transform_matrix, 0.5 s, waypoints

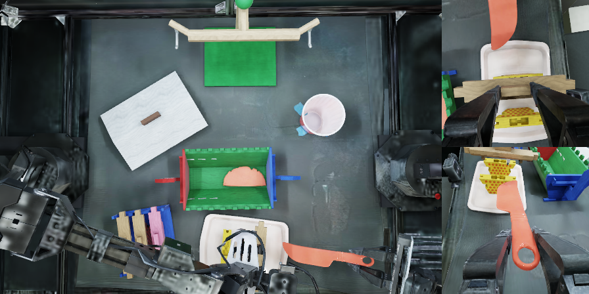R -192 -273 127, 18 90 -39, 98 -13 14, 21. L -191 -64 136, -6 -46 -89, -99 11 0, 33. Camera 5 0 900, 7 2 -100, -1 -100 -2
right matrix: -0.078 0.981 0.178 -0.192 0.410 -0.131 0.903 -0.273 0.909 0.144 -0.392 0.127; gripper: 0.021
left matrix: -0.095 -0.994 -0.055 -0.191 -0.881 0.110 -0.461 -0.064 0.464 0.005 -0.886 0.136; gripper: 0.033

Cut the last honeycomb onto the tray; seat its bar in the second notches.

right matrix: -0.041 0.961 0.274 -0.136 0.616 -0.192 0.764 -0.273 0.787 0.200 -0.584 0.165; gripper: 0.000
left matrix: -0.079 -0.996 -0.039 -0.161 -0.889 0.087 -0.450 -0.039 0.451 -0.001 -0.892 0.144; gripper: 0.000
